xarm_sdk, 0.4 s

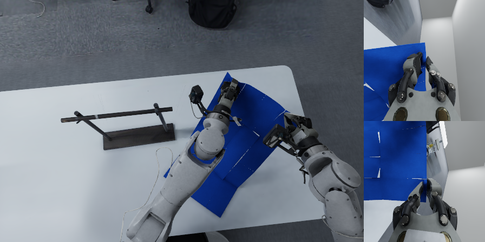R 485 -372 396, 91 9 -41, 41 -41 82, 8. L 623 -220 390, 86 -49 -14, 9 -13 99, 8. Camera 248 1 1147, 33 -4 -94, -12 -99 0
right.set_servo_cartesian([485.0, -371.8, 395.6, 116.5, -24.3, 84.1])
right.set_gripper_position(59)
left.set_servo_cartesian([623.1, -219.6, 390.5, 98.2, -3.6, 59.5])
left.set_gripper_position(59)

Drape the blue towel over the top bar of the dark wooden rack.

right.set_servo_cartesian([536.7, -326.8, 501.5, 100.8, -11.4, 91.0])
right.set_gripper_position(0)
left.set_servo_cartesian([672.6, -173.0, 499.9, 91.1, -2.0, 61.6])
left.set_gripper_position(0)
